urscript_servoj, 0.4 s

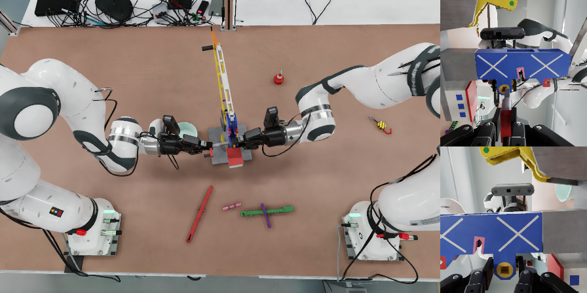R joints -3 27 42 -144 110 111 -80, 243 -18 191, -20 98 0, -3 0 -100, 35. L joints -21 18 -14 -156 -118 92 85, 230 75 194, -7 -99 9, 2 8 100, 16. Camera -124 9 1060, 38 3 -93, 2 -100 -3
servoj([-0.0563, 0.4647, 0.7332, -2.5134, 1.9232, 1.9342, -1.3934]) # right
rq_move(153) # right
servoj([-0.3658, 0.3067, -0.2389, -2.7272, -2.0600, 1.6076, 1.4775]) # left
rq_move(209) # left

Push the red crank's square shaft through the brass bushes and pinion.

servoj([-0.0556, 0.4658, 0.7320, -2.5134, 1.9240, 1.9343, -1.4007]) # right
rq_move(255) # right
servoj([-0.3803, 0.3148, -0.2441, -2.7097, -2.0688, 1.6305, 1.4529]) # left
rq_move(255) # left
